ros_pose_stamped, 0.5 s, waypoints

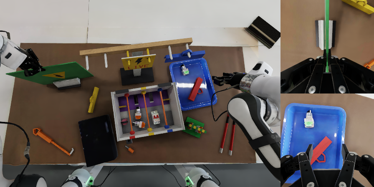R 645 -420 208, 42 12 -90, 28 -96 0, 59. L 666 487 254, -3 -3 -100, -98 -18 4, 6. Camera 454 18 866, 15 -2 -99, 0 -100 2
right_pose: {position: {x: 0.6451, y: -0.4201, z: 0.2080}, orientation: {x: -0.964, y: -0.139, z: -0.224, w: 0.032}}
right_gripper: {position: 0.0594}
left_pose: {position: {x: 0.6657, y: 0.4868, z: 0.2536}, orientation: {x: 0.768, y: -0.640, z: -0.003, w: 0.022}}
left_gripper: {position: 0.0057}

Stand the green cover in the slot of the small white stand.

right_pose: {position: {x: 0.6452, y: -0.4201, z: 0.2080}, orientation: {x: -0.964, y: -0.139, z: -0.224, w: 0.032}}
right_gripper: {position: 0.0596}
left_pose: {position: {x: 0.6650, y: 0.4874, z: 0.2537}, orientation: {x: 0.768, y: -0.640, z: -0.001, w: 0.022}}
left_gripper: {position: 0.0454}
